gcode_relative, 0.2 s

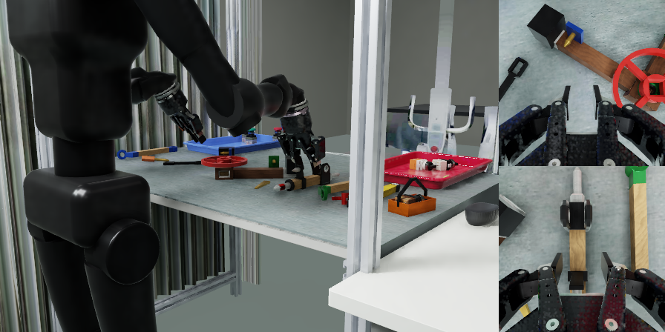R 470 -223 49, 35 -3 -94, -9 -100 0, 51. L 413 134 104, 58 -11 -81, -20 -98 -1, 28. Camera -503 -952 289, 71 68 -19, 69 -72 -1

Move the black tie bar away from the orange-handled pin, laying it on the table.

T1 G91 G1 X0.0 Y0.0 Z0.0 A0.0 B0.0 C0.0 S50.5
T2 G91 G1 X5.9 Y23.3 Z-9.0 A-0.7 B-0.3 C-5.4 S32.8
